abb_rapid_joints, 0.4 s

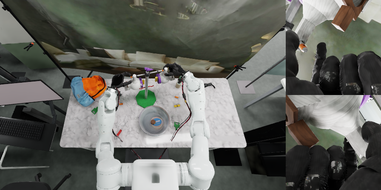R joints -35 -71 72 -51 -15 -23 33, 661 -114 421, -21 93 -31, -97 -23 -3, 20, tips -20 -149 180, -16 -169 173, -14 -128 91, -2 -131 77, 6 -133 70. L joints 65 -71 -87 -99 33 6 -28, 598 139 428, 22 -94 -26, 98 22 1, 38, tips -39 140 197, -22 178 196, -29 126 96, -17 127 82, -2 122 75. Camera 47 55 1313, 43 -1 -90, -1 -100 0
T_ROB_R: MoveAbsJ [-34.6,-70.7,72.2,-51.3,-15.3,-22.8,32.9], vmax, fine, tool0;
T_ROB_R: g_MoveTo 20.0;
T_ROB_R: Set_thumb [-19.7,-149.3,180.4];
T_ROB_R: Set_index [-16.0,-169.3,173.4];
T_ROB_R: Set_middle [-13.6,-128.0,91.1];
T_ROB_R: Set_ring [-2.1,-131.0,77.1];
T_ROB_R: Set_little [6.1,-132.6,70.3];
T_ROB_L: MoveAbsJ [64.5,-71.2,-87.1,-99.2,33.2,6.3,-27.6], vmax, fine, tool0;
T_ROB_L: g_MoveTo 38.5;
T_ROB_L: Set_thumb [-39.4,140.0,196.9];
T_ROB_L: Set_index [-21.6,178.2,195.5];
T_ROB_L: Set_middle [-28.9,126.2,96.4];
T_ROB_L: Set_ring [-17.1,127.0,81.7];
T_ROB_L: Set_little [-2.1,122.3,74.8];

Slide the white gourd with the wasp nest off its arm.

T_ROB_R: MoveAbsJ [-36.0,-71.3,72.2,-53.8,-15.8,-21.1,32.2], vmax, fine, tool0;
T_ROB_R: g_MoveTo 0.0;
T_ROB_R: Set_thumb [-20.5,-149.8,180.3];
T_ROB_R: Set_index [-16.1,-169.7,173.6];
T_ROB_R: Set_ring [-2.1,-131.1,77.0];
T_ROB_L: g_MoveTo 41.8;
T_ROB_L: Set_thumb [-38.8,140.6,196.7];
T_ROB_L: Set_index [-21.0,177.4,195.2];
